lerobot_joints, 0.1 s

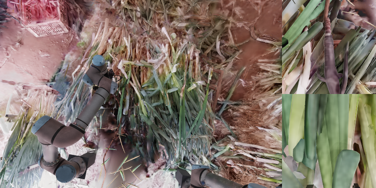R joints 1 -66 104 -147 -86 -179, 173 -1104 529, 9 -31 -95, -100 -4 -8, 51. L joints 71 -51 69 -98 -93 -56, 700 342 538, -16 0 -99, -61 78 10, 87. Camera 405 5 1937, 16 3 -99, 17 -99 0
{"right_j1.pos": 1.5, "right_j2.pos": -66.0, "right_j3.pos": 104.2, "right_j4.pos": -146.7, "right_j5.pos": -85.6, "right_j6.pos": -178.6, "right_grip.pos": 58, "left_j1.pos": 71.5, "left_j2.pos": -51.2, "left_j3.pos": 68.5, "left_j4.pos": -98.1, "left_j5.pos": -93.2, "left_j6.pos": -55.9, "left_grip.pos": 100}

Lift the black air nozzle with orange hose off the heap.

{"right_j1.pos": 1.2, "right_j2.pos": -72.0, "right_j3.pos": 104.4, "right_j4.pos": -140.8, "right_j5.pos": -85.5, "right_j6.pos": -178.8, "right_grip.pos": 58, "left_j1.pos": 71.0, "left_j2.pos": -51.3, "left_j3.pos": 78.8, "left_j4.pos": -109.5, "left_j5.pos": -94.3, "left_j6.pos": -56.8, "left_grip.pos": 100}
